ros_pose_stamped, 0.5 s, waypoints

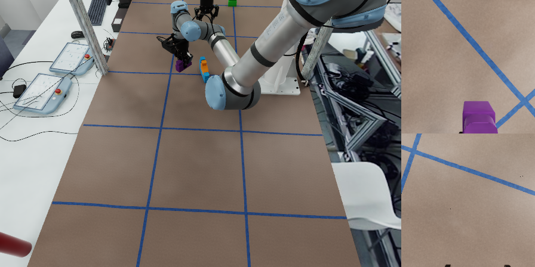R 397 -263 173, 0 1 -100, -95 -31 0, 63. L 515 48 118, 0 1 -100, 74 -67 0, 32. Camera 384 1103 993, 2 -57 -82, -100 -4 1
right_pose: {position: {x: 0.3973, y: -0.2628, z: 0.1726}, orientation: {x: -0.809, y: 0.588, z: 0.001, w: 0.003}}
right_gripper: {position: 0.0626}
left_pose: {position: {x: 0.5146, y: 0.0476, z: 0.1180}, orientation: {x: -0.914, y: -0.406, z: -0.002, w: 0.003}}
left_gripper: {position: 0.0317}

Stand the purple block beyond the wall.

right_pose: {position: {x: 0.3974, y: -0.2628, z: 0.1725}, orientation: {x: -0.809, y: 0.588, z: 0.001, w: 0.002}}
right_gripper: {position: 0.0619}
left_pose: {position: {x: 0.5333, y: 0.0296, z: 0.0297}, orientation: {x: -0.914, y: -0.406, z: -0.002, w: 0.001}}
left_gripper: {position: 0.0000}
